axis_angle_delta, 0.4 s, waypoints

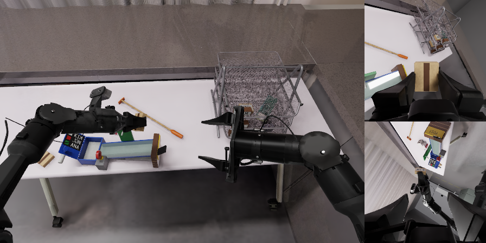R 254 -73 342, 40 81 -43, -86 17 -48, 75. L 367 106 264, 35 -75 -56, -43 -66 61, 42. Camera 7 -2 773, 57 -4 -82, -4 -100 1

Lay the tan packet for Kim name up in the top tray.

right position: -0.7 1.1 -0.3; rotation: 0.53 0.74 0.41 6.0; gripper: 7.6
left position: -7.3 -8.7 4.0; rotation: -0.95 0.18 -0.27 17.3; gripper: 3.6
